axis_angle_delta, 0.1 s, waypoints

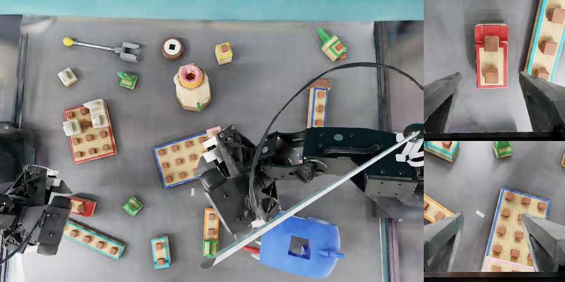R -26 -22 192, -24 62 -75, 84 52 16, 50. L -74 288 67, -5 -24 -97, -98 20 0, 51. Camera -13 -23 721, 12 0 -99, 2 -100 0

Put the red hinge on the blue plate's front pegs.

right position: 0.0 0.0 0.0; rotation: -0.40 -0.59 0.70 0.2; gripper: 4.9
left position: 0.0 -0.2 -0.8; rotation: -0.92 0.32 0.21 1.0; gripper: 5.0
